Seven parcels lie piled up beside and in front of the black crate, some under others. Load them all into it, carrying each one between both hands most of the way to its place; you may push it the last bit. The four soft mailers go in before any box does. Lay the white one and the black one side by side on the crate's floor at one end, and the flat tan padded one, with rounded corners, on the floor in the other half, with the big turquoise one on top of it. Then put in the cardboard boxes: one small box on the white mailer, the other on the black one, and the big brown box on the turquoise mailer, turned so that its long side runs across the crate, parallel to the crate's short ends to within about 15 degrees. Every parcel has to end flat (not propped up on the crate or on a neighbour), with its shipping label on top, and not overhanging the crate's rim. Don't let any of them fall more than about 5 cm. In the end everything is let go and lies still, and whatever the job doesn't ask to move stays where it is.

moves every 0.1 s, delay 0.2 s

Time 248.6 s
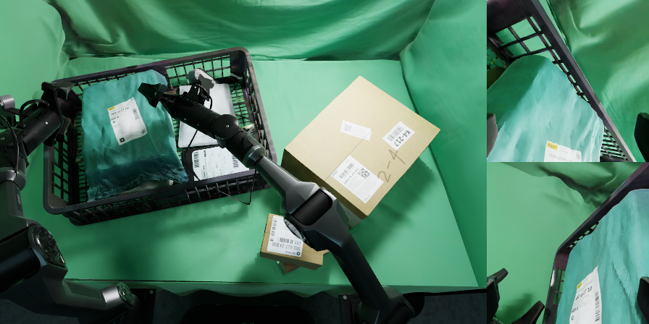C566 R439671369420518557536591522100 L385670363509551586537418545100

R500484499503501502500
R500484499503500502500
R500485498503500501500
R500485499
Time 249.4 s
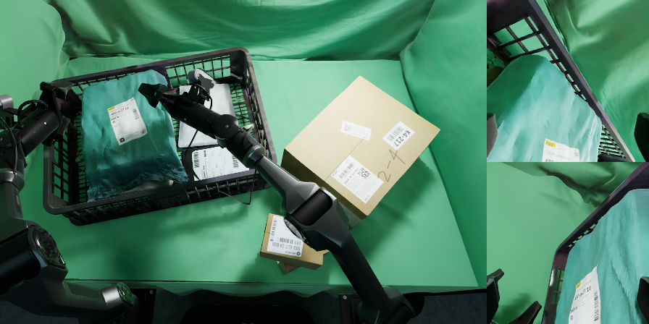C566 R439672369420518557536591522100 L385669363509550586537418544100

R500485499503501501500
R500485499
R500485499
R500485499
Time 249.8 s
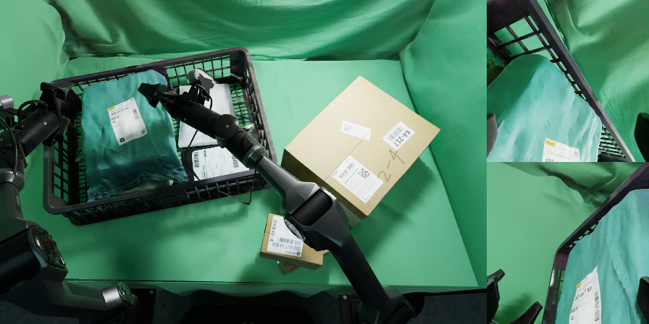C566 R439671369420518557536591522100 L385669362509550586537418544100

R504485495500500501500 L504501494498500499500
R507486492497499500500 L507501488496500498500
R513486486493498498500 L512502478493500495500
R518487482490498497500 L514504471491500494500
R525488476487498495500 L518506462488499493500
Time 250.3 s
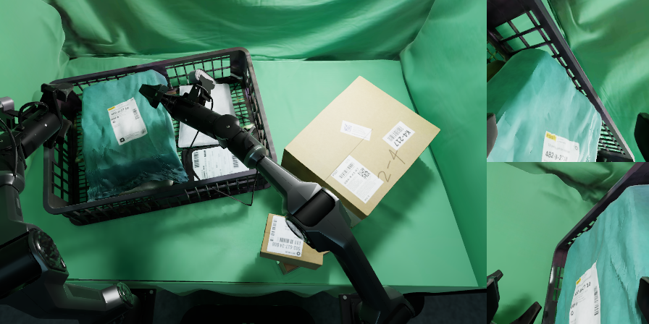C566 R440671367419520556536591519100 L386669360510552585536418545100

R530490471484498494500 L521507456486498493500
R535491464481499492500 L524506451484497493500
R538492460480500491500 L526505449483496493500
R540493456479503490500 L527505447482495493500
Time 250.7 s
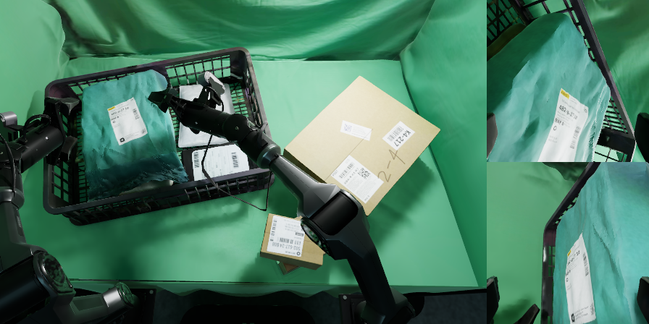C566 R448671358419535548541591503100 L393669347514561578529422555100

R542494454479505489500 L528506445482494493500
R542497452478507487500 L529508446482493494500
R543500450479508486500 L530510447481492494500
R541505451479510485500 L528516452481492494500
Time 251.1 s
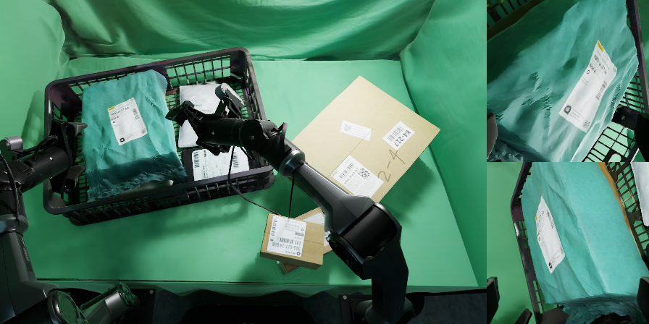C566 R461671342426556537552583479100 L402669329515573566520432570100

R538509451480512484500 L525520455482492495500
R532515459483513484500 L521527464483492495500
R530520467485514484500 L518531471483492496500
R525526482489514485500 L515535480484492497500
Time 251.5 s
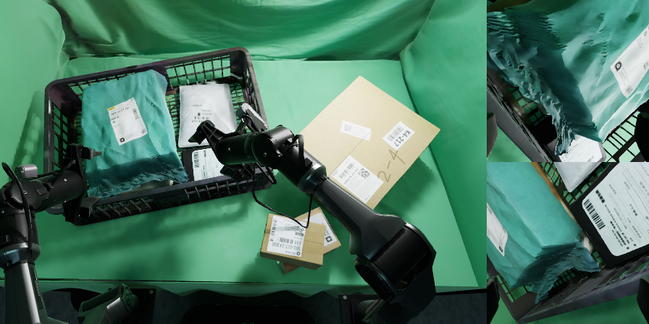C566 R475674326441576526561563453100 L411673313516584552511446584100

R522530492492513485500 L513537485485493497500
R517531500495512486500 L510536490487493498500
R514535504496510487500 L507536495489494499500
R511535504497508488500 L505532498491495500500
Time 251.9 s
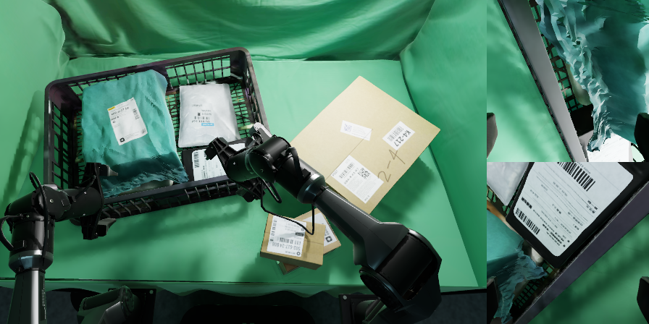C566 R484683319460589521563544436100 L418684304517592537503462593100

R509533503498506489500 L504529500493495500500
R507525501499504491500 L502523501495496501500
R505520500500503493500 L501519501496497501500
R504511496501502496500 L502513498497498502500
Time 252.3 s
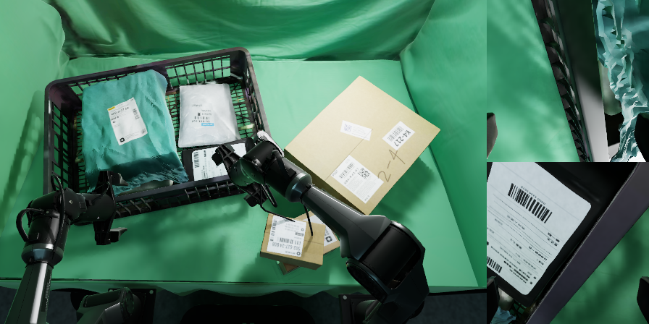C566 R488695319474595519562531428100 L421693302517595528498472596100

R504504492 L503508495
R503501490502500499500 L503506493
R501497490502499500500 L503504491499500501500
R500495491 L503504490498500501500
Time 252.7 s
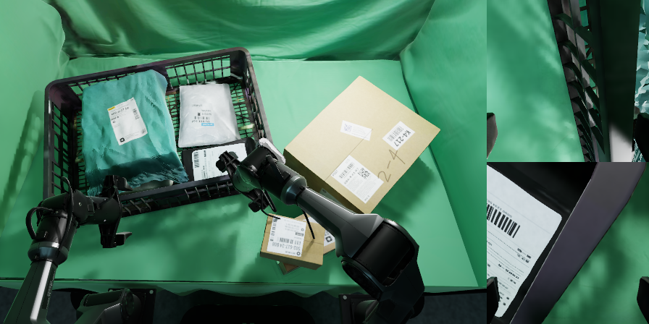C566 R491700317481597516562525426100 L422697300517596524496476597100

R501497489501498500500 L504505489497501501500
R503497485 L504505488497501501500
R504497483 L505506486497501501500
R504498483 L504506485496501501500
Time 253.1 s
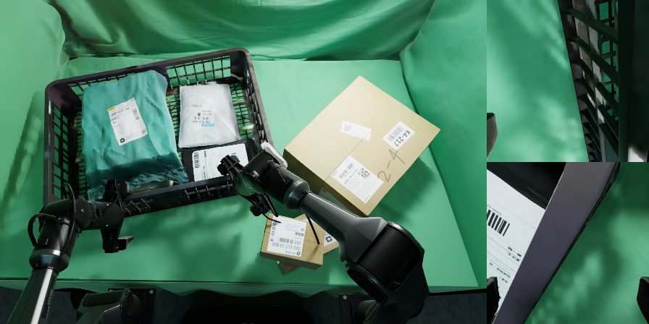C566 R492701315480596517562526426100 L423697298516596525496476597100

R503498484500498498500 L504506486496501501500
R503499487 L503505487496501501500
R502499488 L502506488496501501500
R502499490 L501506490496502501500
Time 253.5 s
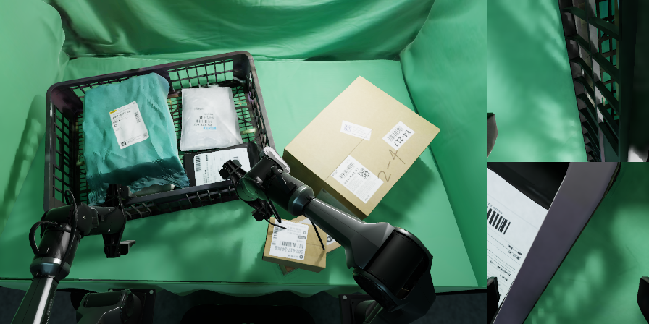C566 R493700312480596517562526426100 L425697295516595525496475597100

R501499491 L501506491496502501500
R499496499502499500500 L498503499498501501500
R496493506504500501500 L495500505500500502500
R494487511504500501500 L493494509
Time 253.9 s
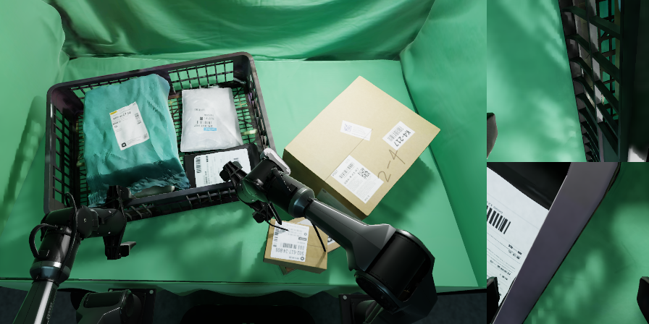C566 R493700311480596517562526426100 L425697295516595526495475597100

R492481515503500501500 L491488514
R492467513503500501500 L492473513
R495456509 L494463508
R498466506 L496473503
R500480504 L496488501
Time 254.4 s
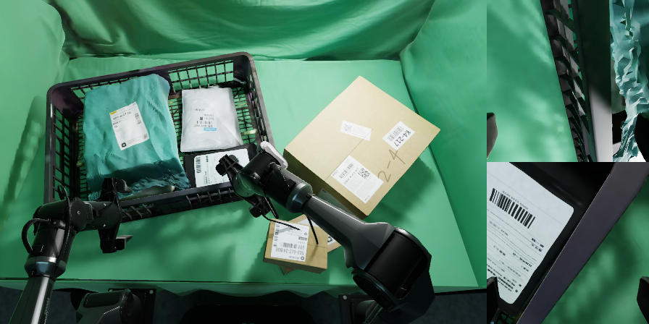C566 R491694314479596518562527427100 L424691298516595527496473596100

R500490504 L496498501
R499491505503500501500 L496500502
R499491505503500502500 L496500503
R499491505503500502500 L496500503
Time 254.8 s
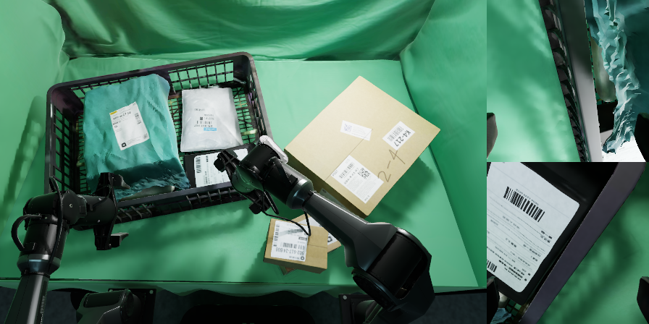C566 R491690314481597517563525426100 L424686298517595525498475597100

R499492505503500502500 L496500503
R498492504503500502500 L496500503
R498492504503500502500 L496500503
R498492504503500502500 L496500503
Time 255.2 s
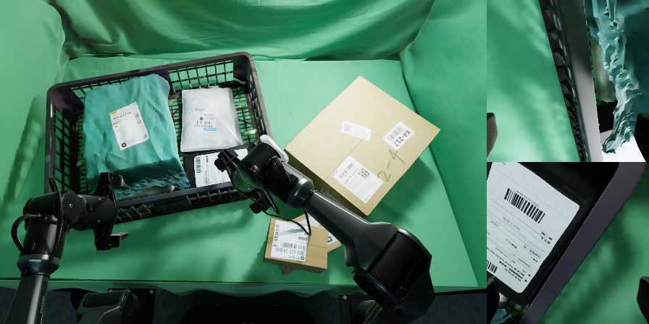C566 R491689314481597517563525427100 L424686298517595525497475597100

R498492504503500502500 L497500503
R498492504503500502500 L498501502
R498492504503500502500
R498492504503500502500
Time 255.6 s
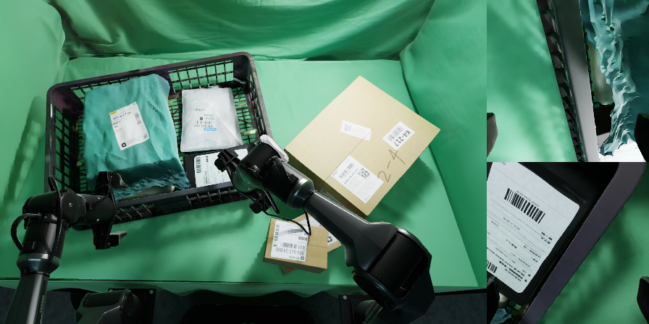C566 R491689314481597517563525427100 L423686298515595525497475597100

R498494504503500501500
R498495503
R499497502
R499498501
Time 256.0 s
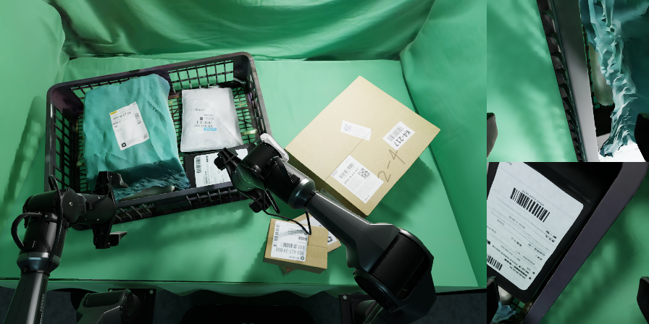C566 R491688314480596518563527427100 L423686298515596525497475597100

hold
hold
hold
hold
hold
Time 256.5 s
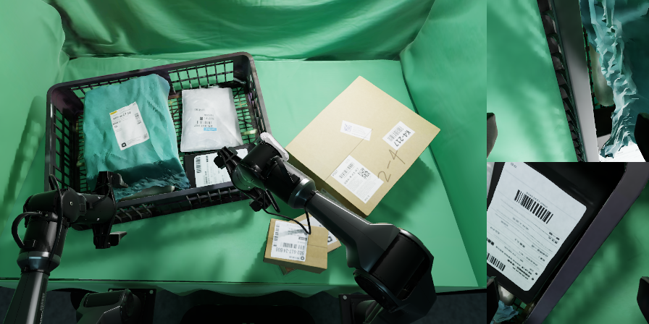C566 R491688315480596519563528427100 L423686298515596525497476597100

hold
R507497502500501501500 L506499501501503500500
R513494504499503502500 L513499502502507500500
R524491504498505503500 L522498504504513500500
R533491504497506503500 L529497505505516500500
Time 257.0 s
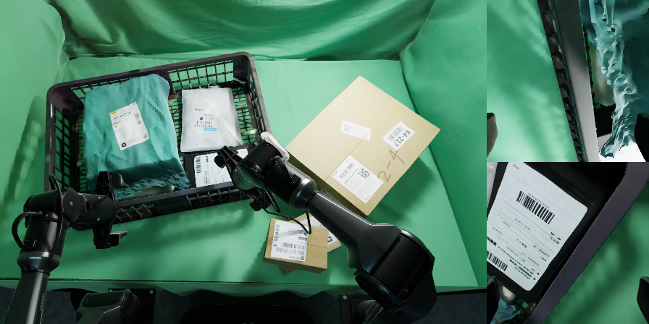C566 R491686315479596520562529427100 L424686298516596524498476597100

R542493501496507503500 L537496507507521500500
R548493499496508503500 L542495507509523500500
R553495496496509503500 L547494506510526500500
R555497493496509504500 L550493505511527500500
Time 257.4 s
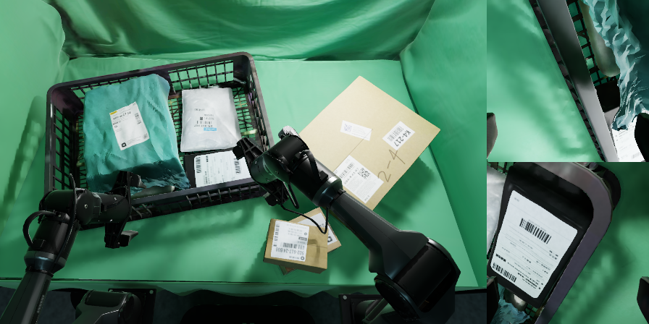C566 R502681317477595522554531422100 L434686299521595524517472595100

R556499490496510504500 L552493504511527500500
R554501488496510504500 L553493503512528500500
R552502486497510504500 L554493500512528500500
R551504484497510504500 L555493498512528499500
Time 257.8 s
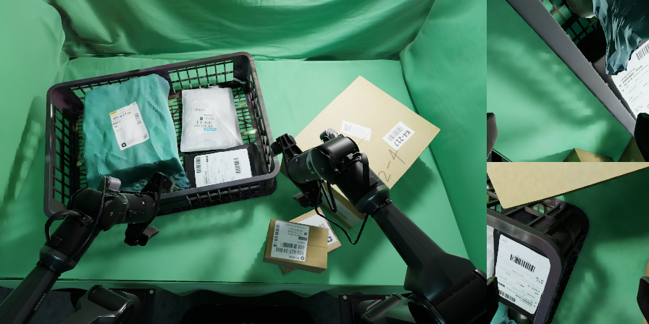C566 R521678316475594523543532415100 L450684299528592526544464582100

R548506480497511504500 L557492496513528499500
R545507477497511505500 L558492494513528499500
R539508473497512505500 L559493491514528499500
R534509471498512506500 L559493489514527499500
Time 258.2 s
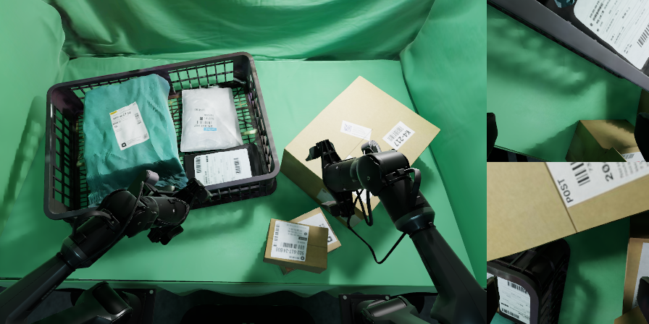C566 R538678311474593526529533410100 L468683296537590525567456560100

R524511468497511507500 L558493488514526499500
R517513467497510508500 L556493487513525498500
R508513468496509509500 L552494486513523498500
R503514469496508510500 L548494486512522498500
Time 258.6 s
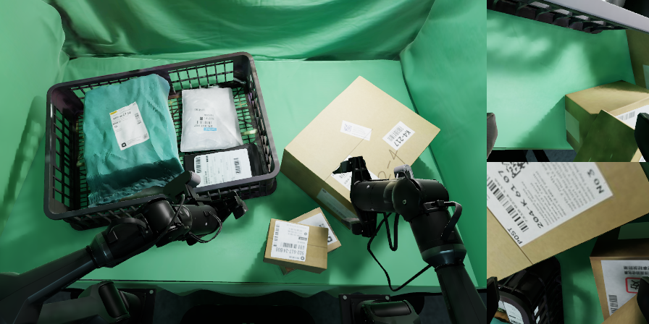C566 R550679302473591531513535407100 L486682292544587524581451532100

R498513472496507510500 L543494486511519497500
R495513474496506509500 L539494487511517497500
R494513478496506509500 L533494488510515497500
R494513480496505508500 L529495489509513497500
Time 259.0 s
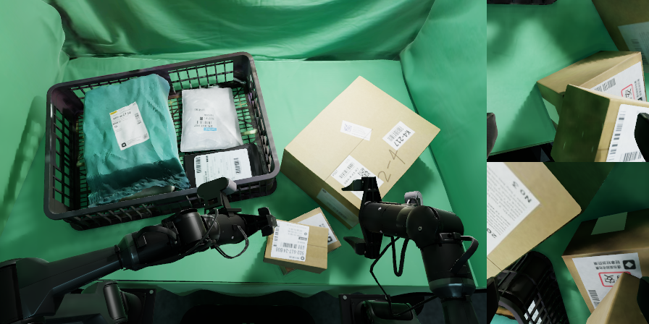C566 R551682293468589533500535406100 L500682287549584522585448507100

R494511484496504507500 L524495491507511497500
R493510486497503506500 L521495493506509497500
R495507491497502505500 L514494496504506498500
R496505494497501504500 L509494498503504498500
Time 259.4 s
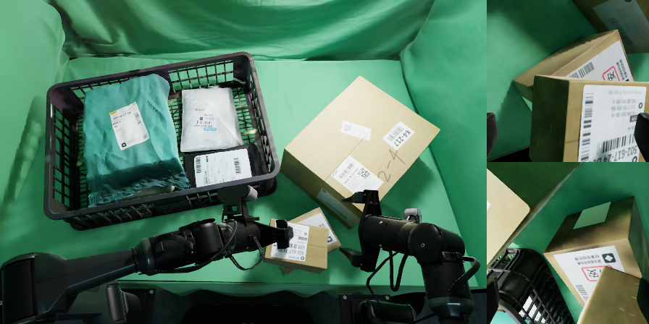C566 R550685288464587534492533406100 L508682283553582522585447493100

R497504496497500503500 L505495498502503498500
R497504496498499502500 L504496498502502498500
R497504496 L504496498502502498500
R497504496497499502500 L504496498502502498500
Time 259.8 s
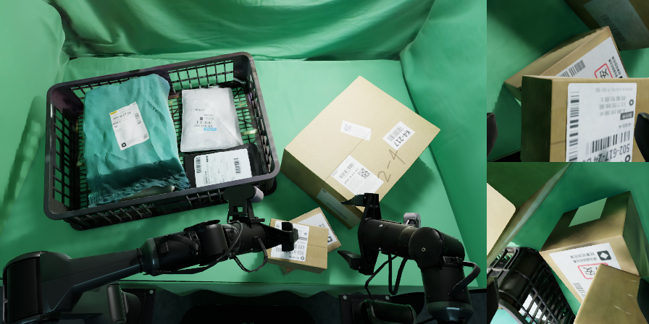C566 R550685287462586534489533406100 L510682283554581522584447490100

R497504496497500502500 L503496499501502498500
R497505496497500502500 L503496499
R497505496497500502500 L503496499
R497504496497500502500 L503496499
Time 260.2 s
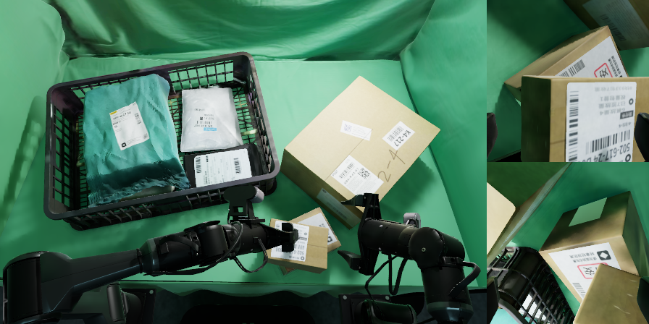C566 R550685287462586534489533406100 L510682283554581522584447489100

R497504496497500502500 L503496499
R497505496497500502500 L503497499
R497504496497500502500 L503497499
R491505497 L510496497
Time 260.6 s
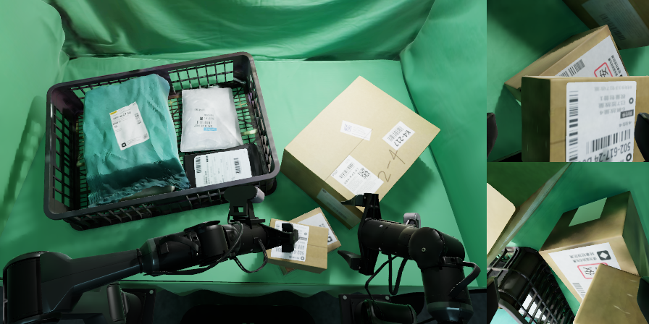C566 R550685287462586534489533406100 L510682283554581522584448488100

R484505498 L517496495
R481504499 L521495493501501496500
R482503501498501502500 L521493493501501496500
R486501501499501503500 L519489493501501494500
R489498502499501504500 L518485494501502493500
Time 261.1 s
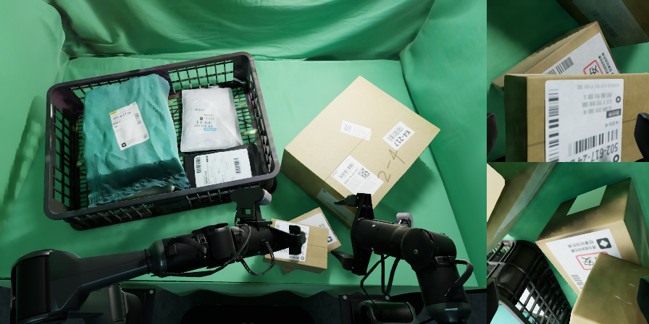C566 R545685287461586534489532406100 L515682281555581521584447487100

R491498501499501504500 L515484494501502492500
R492496501500501505500 L514483495501502492500
R492490502500501505500 L511479496501502493500
R491485503499500505500 L510474496501502494500
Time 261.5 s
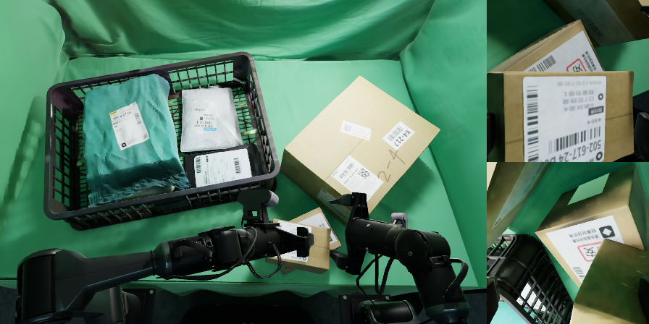C566 R543684287460585534488533406100 L518680280557579521582444487100

R487475508499500506500 L505464502501501494500
R483467513498500506500 L501458507501500494500
R475462523498500507500 L492453517501497494500
R468462531497500508500 L486450526501495494500
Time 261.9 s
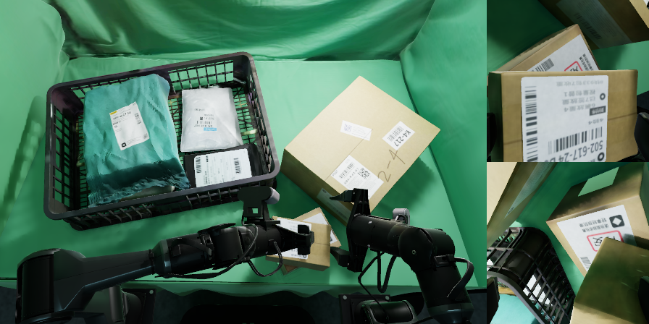C566 R542679289459584536490535407100 L518676281556580522583446487100

R462464539496500508500 L480451533501494494500
R458467543496500508500 L477452536501493494500
R455473545496500507500 L475458538501492494500
R453478547496499507500 L474463540501492494500
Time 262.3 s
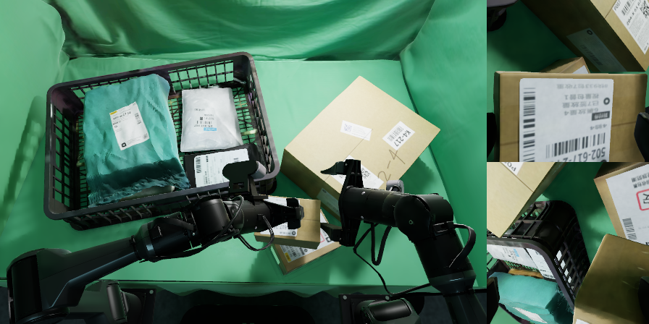C566 R534666301456582536490536407100 L510666292552581526585448494100

R451485548497499506500 L474470542501491494500
R450491549497498506500 L474475543502491495500
R449497549497498505500 L475483544502491495500
R448501549497498505500 L476488545502491496500
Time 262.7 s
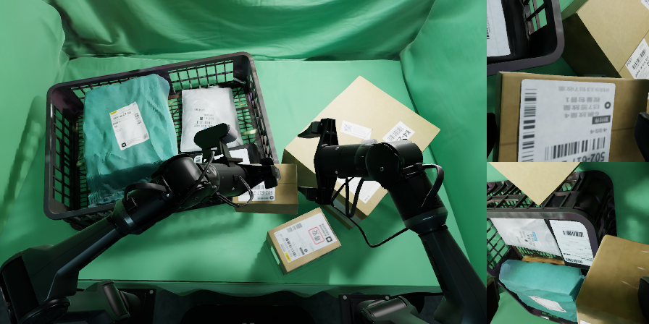C566 R522659318453581535492535407100 L498658308547582532586449505100

R449506546497498503500 L479496544502491496500
R449510542497498502500 L480501542502492497500
R451516535496498501500 L484508536502493497500
R453521529496498500500 L487511533502494496500
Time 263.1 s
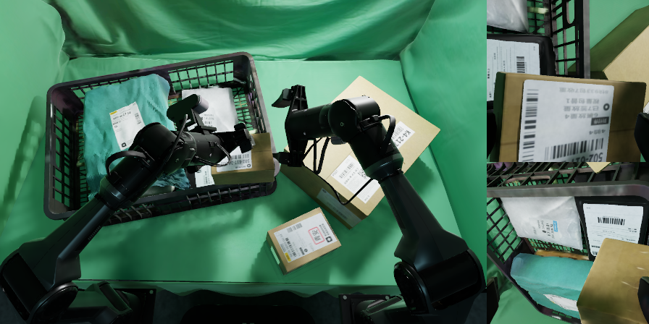C566 R510660337453581534494536407100 L486658325540583539586451516100

R458526519496498500500 L492514526503495496500
R462529512496498500500 L496518521503496496500
R467532503495498499500 L501521513503497495500
R469533498496498499500 L504522507504498495500
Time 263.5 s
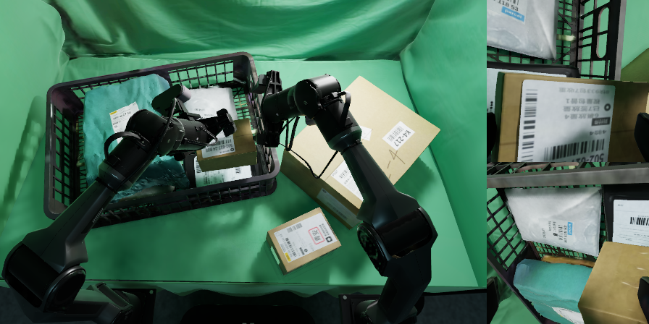C566 R500667349456583533497535406100 L477665335534585541585454525100

R473537493496499499500 L508524502505499495500
R476539490496499500500 L510524500505499496500
R478538491496500500500 L511519501505499495500
R479535493496500500500 L512514504506500495500
